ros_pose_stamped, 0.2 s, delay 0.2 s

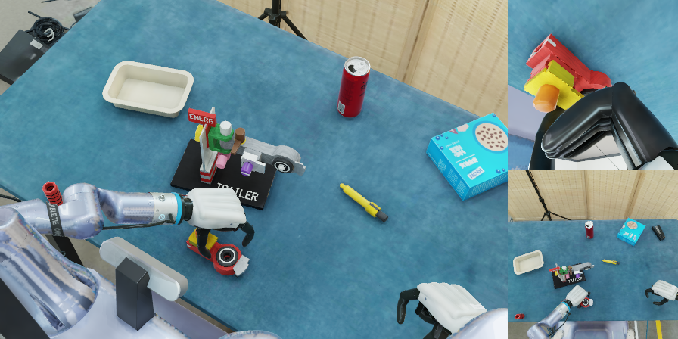R 300 -316 130, -55 53 -65, 74 67 -7, 29, tips -23 94 113, -43 116 138, -31 76 72, -48 78 65, -63 79 55. L 295 41 44, -30 -40 -87, 80 -60 0, 64, tips 13 85 127, 31 135 142, 28 79 84, 44 75 72, 59 76 62. Camera -125 -304 1135, 46 31 -83, 55 -83 0
right_pose: {position: {x: 0.3000, y: -0.3165, z: 0.1303}, orientation: {x: -0.380, y: -0.824, z: -0.141, w: 0.397}}
right_gripper: {position: 0.0289}
right_thumb: {thumb_x: -0.0229, thumb_y: 0.0939, thumb_z: 0.1130}
right_index: {index_x: -0.0426, index_y: 0.1158, index_z: 0.1385}
right_middle: {middle_x: -0.0306, middle_y: 0.0764, middle_z: 0.0723}
right_ring: {ring_x: -0.0476, ring_y: 0.0780, ring_z: 0.0651}
right_little: {little_x: -0.0627, little_y: 0.0793, little_z: 0.0547}
left_pose: {position: {x: 0.2952, y: 0.0409, z: 0.0436}, orientation: {x: 0.865, y: 0.432, z: -0.230, w: 0.115}}
left_gripper: {position: 0.0636}
left_thumb: {thumb_x: 0.0131, thumb_y: 0.0847, thumb_z: 0.1270}
left_index: {index_x: 0.0307, index_y: 0.1349, index_z: 0.1422}
left_middle: {middle_x: 0.0285, middle_y: 0.0791, middle_z: 0.0837}
left_ring: {ring_x: 0.0437, ring_y: 0.0746, ring_z: 0.0724}
left_little: {little_x: 0.0589, little_y: 0.0760, little_z: 0.0619}

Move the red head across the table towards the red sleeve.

right_gripper: {position: 0.0351}
right_thumb: {thumb_x: -0.0228, thumb_y: 0.0939, thumb_z: 0.1130}
right_index: {index_x: -0.0425, index_y: 0.1151, index_z: 0.1383}
left_pose: {position: {x: 0.2906, y: 0.0348, z: 0.0177}, orientation: {x: 0.871, y: 0.417, z: -0.234, w: 0.113}}
left_gripper: {position: 0.0714}
left_thumb: {thumb_x: 0.0130, thumb_y: 0.0851, thumb_z: 0.1266}
left_index: {index_x: 0.0307, index_y: 0.1343, index_z: 0.1422}
left_little: {little_x: 0.0588, little_y: 0.0760, little_z: 0.0619}
